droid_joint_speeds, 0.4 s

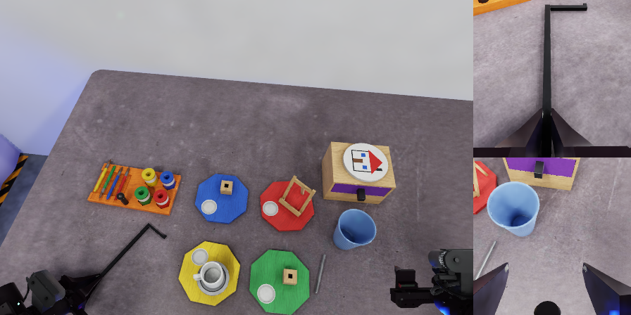R joints -6 64 63 -53 -9 -12, 294 -314 200, 57 8 -82, 14 -99 0, 69. L joints 46 79 18 -11 51 68, 229 350 10, 69 -41 -60, -51 -86 1, 8. Camera 152 -4 782, 51 7 -86, 12 -99 -1

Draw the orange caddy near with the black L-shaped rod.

[0.00, 0.00, 0.00, 0.00, 0.00, 0.00, 0.23, -0.01, 0.00, -0.01, 0.02, 0.00, -0.02, 1.00]
